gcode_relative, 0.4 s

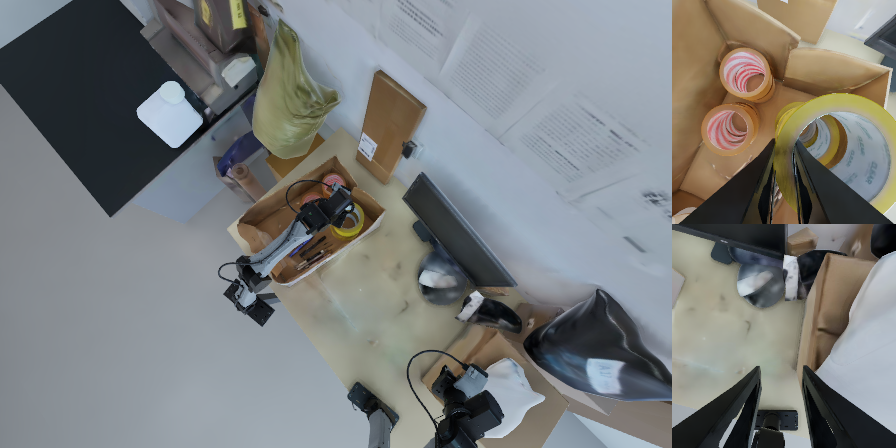R 274 -349 306, 48 2 -88, 3 -100 -1, 43. L 478 230 208, 42 5 -90, 18 -98 3, 20. Camera 265 62 1235, 16 13 -98, 61 -79 0

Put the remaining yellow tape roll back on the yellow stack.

T1 G91 G1 X0.0 Y0.0 Z0.0 A0.0 B0.0 C0.0 S44.3
T2 G91 G1 X-4.7 Y0.3 Z-38.6 A1.2 B3.3 C-0.5 S0.0
